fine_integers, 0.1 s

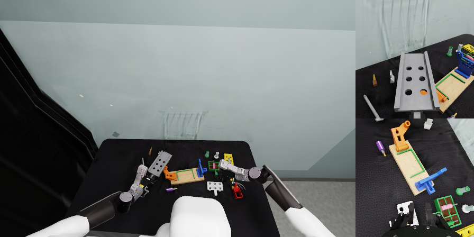R 442 -177 210, 36 63 -69, 93 -28 23, 19. L 406 221 185, 79 -34 -51, -42 -91 -3, 12. Camera -79 65 1197, 70 2 -71, 5 -100 3
44208,-17704,21013,-20545,-16799,-10602,1876,40606,22118,18548,25168,-5743,14453,1195

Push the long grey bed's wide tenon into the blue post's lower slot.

45320,-16431,22248,-19440,-18617,-9853,1806,41165,22424,22032,24191,-7717,14560,0
